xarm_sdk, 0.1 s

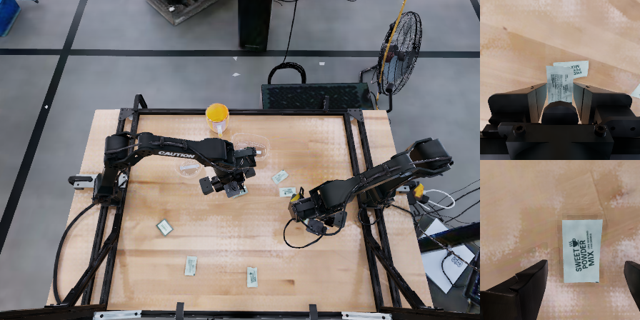R -63 -243 36, 2 0 -100, 34 94 1, 56. L 30 36 66, -9 -16 -98, 36 -93 12, 31. Camera -302 6 1020, 41 0 -91, 1 -100 0
right.set_servo_cartesian([-63.3, -242.8, 36.4, 179.6, 0.8, 160.2])
right.set_gripper_position(592)
left.set_servo_cartesian([30.3, 35.7, 66.3, 173.2, 7.8, 20.1])
left.set_gripper_position(331)

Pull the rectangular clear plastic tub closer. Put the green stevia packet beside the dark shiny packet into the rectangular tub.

right.set_servo_cartesian([-63.3, -242.6, 36.4, 179.6, 0.8, 160.1])
right.set_gripper_position(597)
left.set_servo_cartesian([73.2, 5.5, 75.8, 168.8, 6.9, 11.4])
left.set_gripper_position(291)
